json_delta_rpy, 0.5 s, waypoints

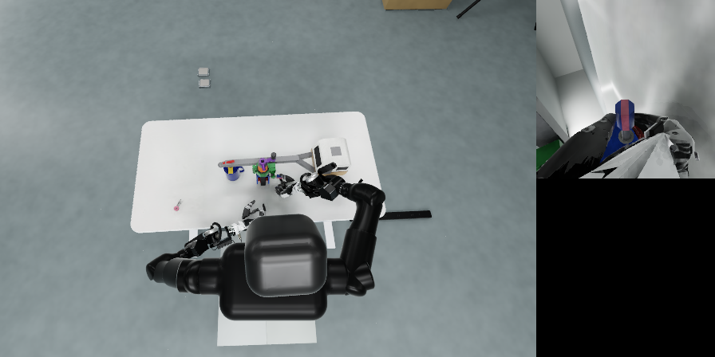R 444 -48 43, 78 48 -39, -46 2 -89, 19, tips -17 122 198, -18 161 214, -29 117 165, -49 121 160, -70 124 156. L 313 54 44, 94 -26 -23, -30 -94 -16, 36, tips 19 102 206, 21 168 209, 30 114 158, 51 119 153, 72 125 149. Camera 2 26 1207, 35 -1 -94, 0 -100 1

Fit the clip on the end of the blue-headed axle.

{"right": {"position": {"x": -0.5, "y": 8.0, "z": 1.4}, "rotation": {"roll": 0.0, "pitch": -0.2, "yaw": 0.1}, "grip": 0.00, "thumb": {"thumb_x": 0.0, "thumb_y": -0.6, "thumb_z": 0.3}, "index": {"index_x": 0.0, "index_y": 0.3, "index_z": 0.0}}, "left": {"position": {"x": -24.4, "y": 21.9, "z": 16.1}, "rotation": {"roll": 14.1, "pitch": -9.0, "yaw": -13.5}, "grip": 0.41, "thumb": {"thumb_x": 0.0, "thumb_y": 0.2, "thumb_z": 0.0}, "index": {"index_x": 0.0, "index_y": -0.1, "index_z": 0.0}, "middle": {"middle_x": -0.1, "middle_y": 0.0, "middle_z": -0.2}}}
